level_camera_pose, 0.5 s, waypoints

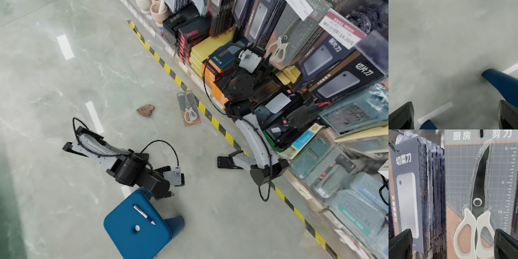R 221 448 434, 60 -21 77, 79 0 -61, 69. L -117 702 -20, 41 89 -20, 12 -28 -95, 72. Camera 957, -3 95 31, 100 3 0
R555612359560479577579500439069 L471676245541589480512472405072

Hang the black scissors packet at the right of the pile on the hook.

R529633357539509592592494461072 L471673245544587478511470405072
